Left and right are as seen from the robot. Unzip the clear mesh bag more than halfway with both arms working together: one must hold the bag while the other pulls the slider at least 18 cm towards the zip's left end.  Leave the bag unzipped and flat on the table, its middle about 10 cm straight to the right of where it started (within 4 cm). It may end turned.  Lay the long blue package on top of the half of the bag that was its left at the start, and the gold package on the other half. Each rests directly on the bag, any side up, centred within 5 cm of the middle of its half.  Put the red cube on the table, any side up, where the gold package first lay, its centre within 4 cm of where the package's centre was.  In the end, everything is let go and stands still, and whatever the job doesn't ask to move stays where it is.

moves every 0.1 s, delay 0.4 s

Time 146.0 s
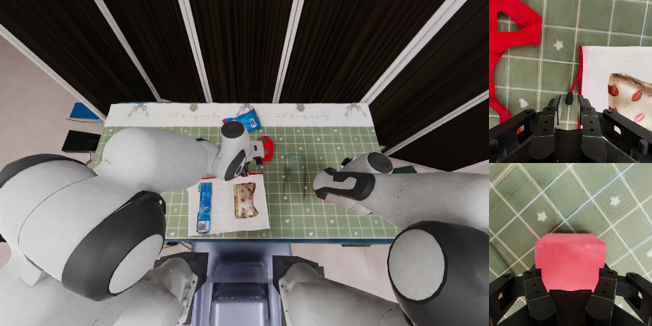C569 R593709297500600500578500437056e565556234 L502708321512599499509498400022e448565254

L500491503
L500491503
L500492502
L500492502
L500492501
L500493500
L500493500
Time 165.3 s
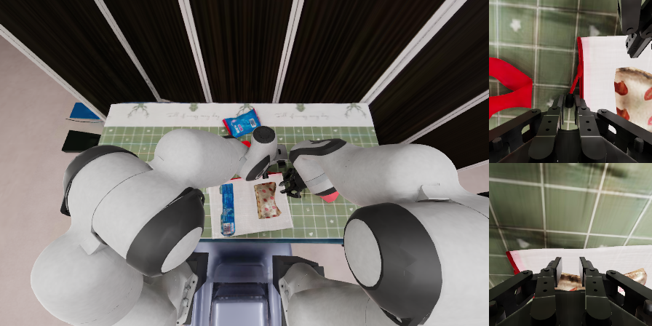C569 R542713301451587494510498401024e556560245 L523714321510600500508499400012e460573260

R501508503 L503497499
R501508503 L503497499
R500508503 L502497499
R500508503 L502497499
R500508503 L502497499
R500508503 L502497499
R500508503 L497492499
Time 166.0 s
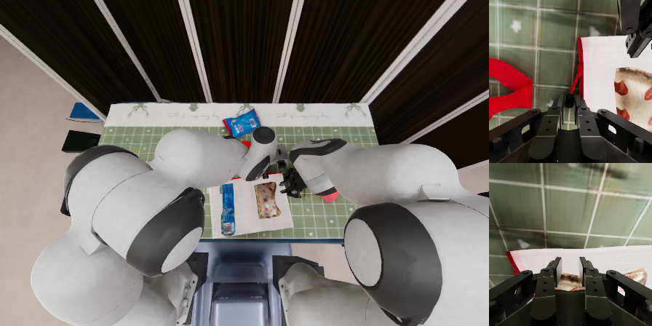C569 R542713301451587494510499401024e556560245 L523714321510599500508499400012e460573260

R499508503 L493487499
R499508503 L486485498
R499509502 L479484498
R500509502 L468486497
R501509501 L459488496
R502509501 L452490496
R502509501 L447491495
R502510500 L445492495
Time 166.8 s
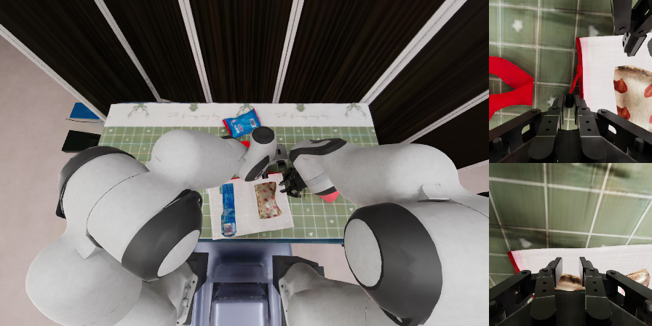C569 R542713301451587494511499401024e556560245 L522712321510599501508500400012e459571259

R502510500 L444494496
R502510499 L444495496
R502509499 L444496497
R502509499 L445497497
R502509499 L444497497
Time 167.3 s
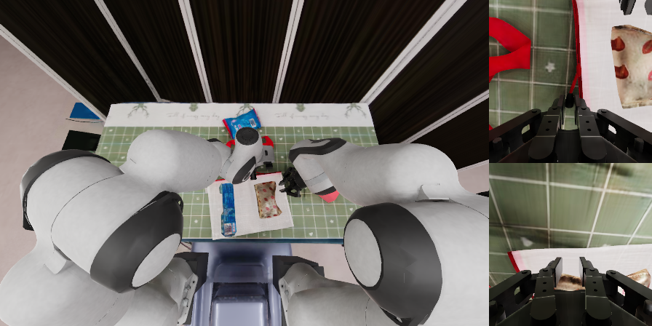C569 R542713302451587494511499401024e556560245 L508711319510600501508500400012e453567256

R502509498 L444498497
R502508498 L444498497
R502508498 L445498498
R502508498 L448498498
R502508498 L458498499
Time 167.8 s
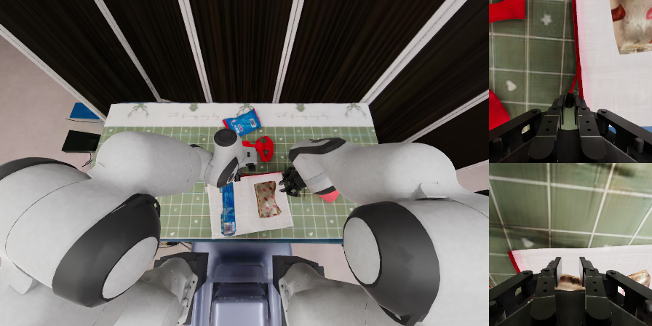C569 R542713302451587494510499401024e556560245 L492710317510600500507500400012e446563252

R502508497 L463499499
R502508497 L469499499
R502508497 L472499500
R502508497 L474499500
R502508497 L476500501
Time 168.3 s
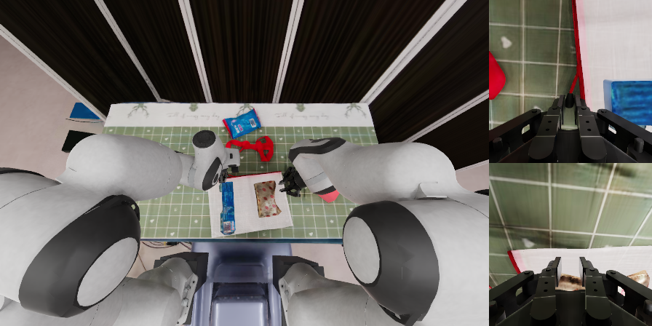C569 R542713302451587494510499401024e556560246 L477710316509600500507499400012e441561250

R502508497 L480500501
R502508497 L484500502
R502508497 L488499502
R502508497 L490499502
R502508497 L490499502
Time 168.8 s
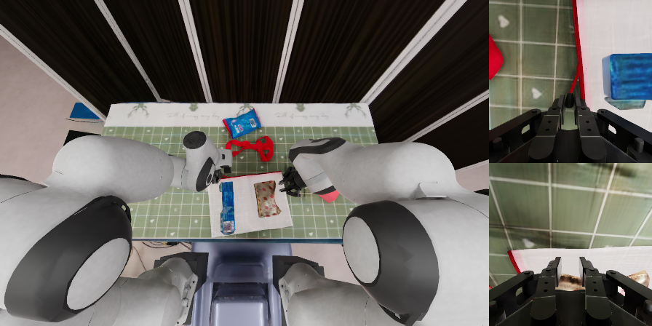C569 R542713302451587495510499401024e556560246 L471710315509600500506499400012e439560248

R502508497 L490502502
R502508497 L490505502
R502508497 L490508502
R502507497 L490511502
R502507497 L491510502
R502507497 L491510502
R502507497 L491510502
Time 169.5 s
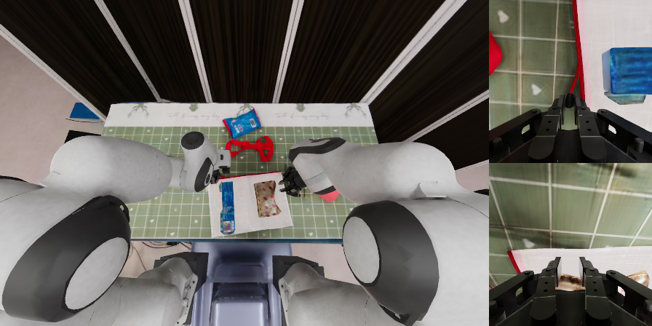C569 R542713302451587495510499401024e556560246 L470710315509600500507500400012e439560248

R502507497 L491510502
R502507497 L491510502
R502507497 L492509502
R502507497 L494507503
R502507497 L497504503
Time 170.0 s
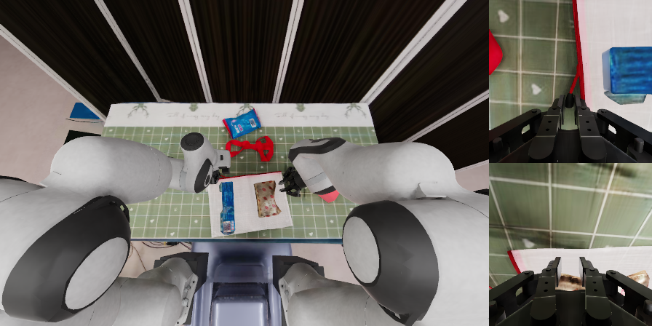C569 R542713302451587495510499401024e556560246 L469710315509600501507501400012e439560248

R502507497 L499501503
R502507497 L501500504
R502507497 L501499504
R502507497 L501499504
R502507497 L501499504
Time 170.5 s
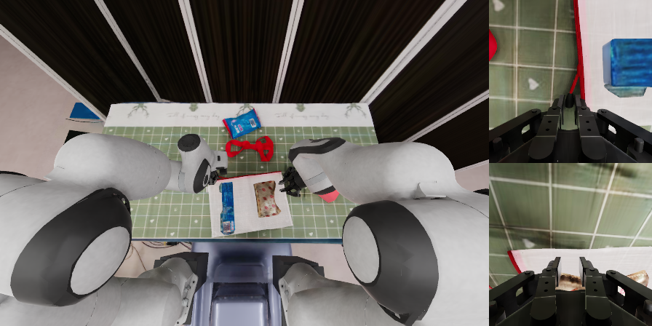C569 R542714302451587495510500401024e556560246 L467713315510599500508499400012e438561250

R502507497 L501499504
R502507497 L501499504
R502507497 L501499504
R502507497 L501499504
R502507497 L501499504
R502507496 L501499503
R502507496 L501499503
R502507496
R502507496
R502507496
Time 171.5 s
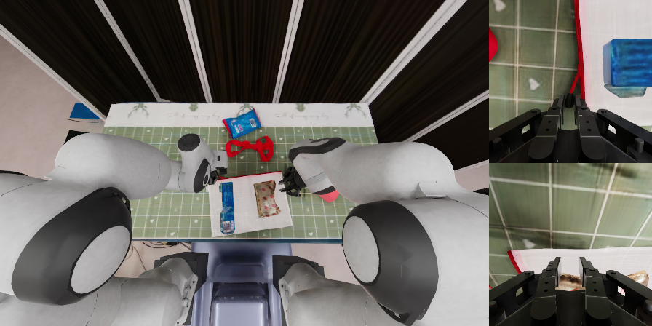C569 R542714302451587495510500400024e556560246 L467713315510599500508499400012e438561251

R502507496
R502507496 L500499500500499500514
R502507496
R502507496
R502507496 L500500499500500500496
R501507496 L499502494499501500491
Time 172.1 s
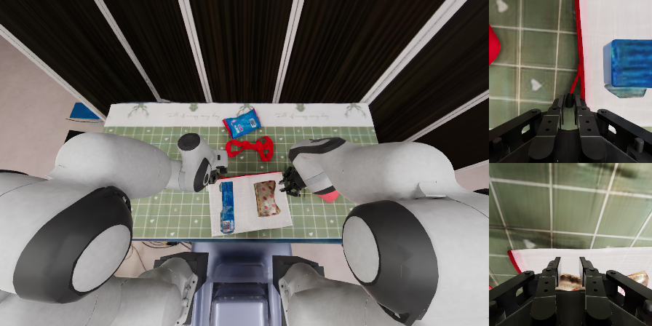C569 R542714303451587495510500400024e556560246 L467713316511599500508500400012e438561251

R502507496 L499503492499501500491
R502507496 L499503492
R502507496 L500503492
R501507496 L500503492
R502507496 L500503492
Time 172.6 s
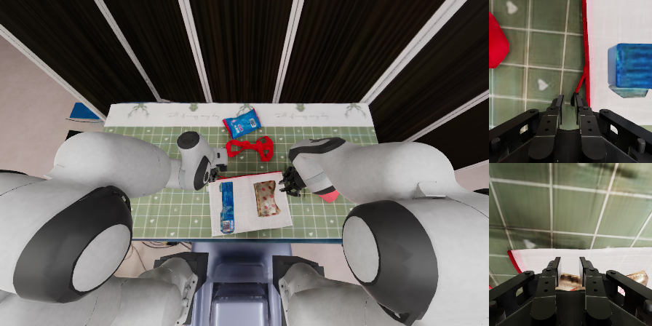C569 R542714303451587495510500400024e556560246 L467712318511599502510501400016e438561251

R502507496 L500503492
R502507496 L500503492
R501507496 L500503492
R502490496 L500487492
R502474496 L500471494
R504454496 L495449496500500501540
R505435496 L489430497500500502540
R507433495501501497540 L478429497501500504540
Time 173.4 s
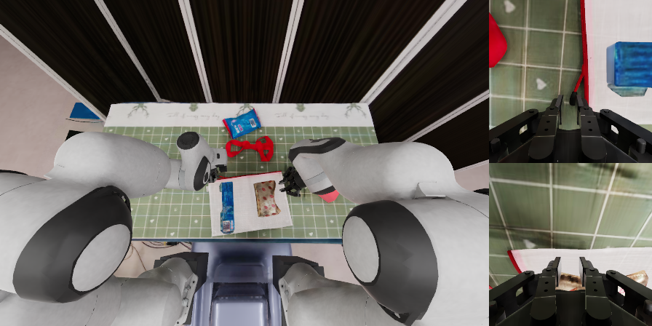C569 R542714303451587495510500400024e556560245 L467712317511599501509500400016e438561250

R509438493502502494540 L469435496501500506540
R509450488502502491540 L463447494501500507540
R513460485502501487540 L457458492501500508534
R516467485502501484535 L454466492500501509522
R516472487502501484522 L458473493500501509511
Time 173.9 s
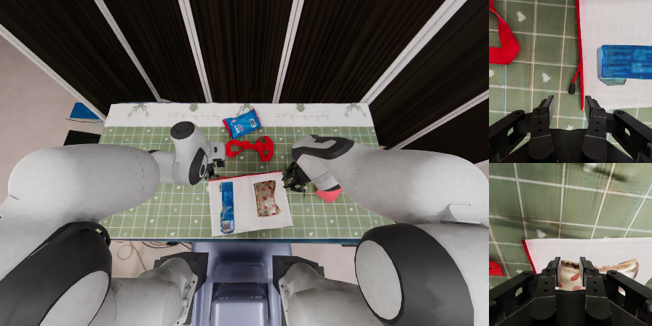C569 R545703305455589494512499401031e557557237 L465698317510599499509498400045e437556238

R517473489503502483509 L469481494500501507500
R519474489503502483500 L481487495501501506500
R519475490504502484500 L488492495501501505500
R514479490503502488500 L491494494501501504500
R513480489503502490500 L491494494501501504500
